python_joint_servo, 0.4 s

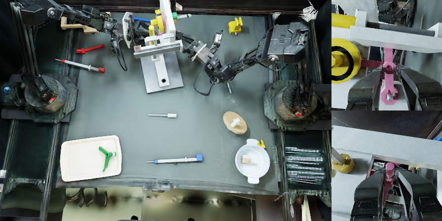R joints -17 28 42 26 -86 73, 220 -23 147, 65 72 22, 26 7 -96, 12. L joints 54 25 34 71 -85 53, 211 58 149, -29 -96 6, -18 -1 -98, 19. Camera -303 -5 972, 27 2 -96, 4 -100 -1
right.servo_j([-0.292, 0.495, 0.729, 0.449, -1.506, 1.268])
right.gripper.move(0.012)
left.servo_j([0.944, 0.444, 0.600, 1.234, -1.475, 0.921])
left.gripper.move(0.019)

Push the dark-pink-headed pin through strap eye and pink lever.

right.servo_j([-0.280, 0.499, 0.701, 0.467, -1.484, 1.249])
right.gripper.move(0.000)
left.gripper.move(0.000)
